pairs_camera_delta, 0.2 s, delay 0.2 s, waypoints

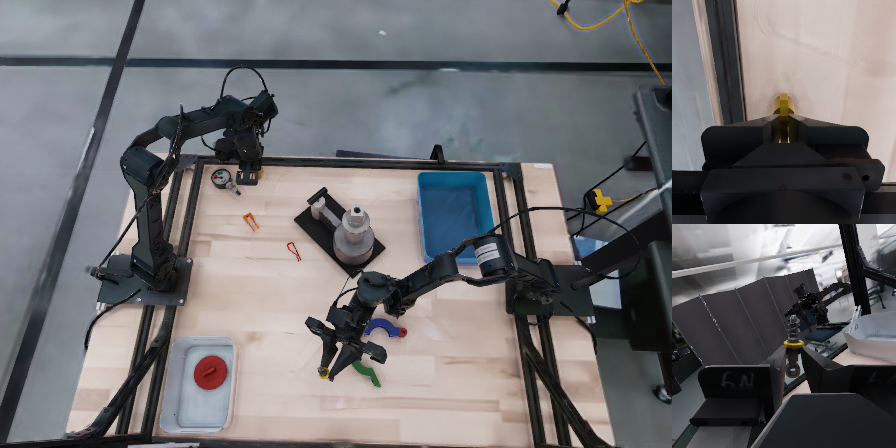R -16 297 827, -48 75 -46, -83 -22 51, 16. L -224 -155 1154, 0 41 91, -3 91 -41, 6. Camera 1031, 1 -42 -91

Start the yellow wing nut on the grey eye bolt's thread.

R: position x=+0 y=-1 z=+0 rotation rx=+0.8 ry=-0.2 rz=+0.1 grip=-16 | L: position x=+0 y=-6 z=-14 rotation rx=-0.1 ry=-0.1 rz=+0.1 grip=-6
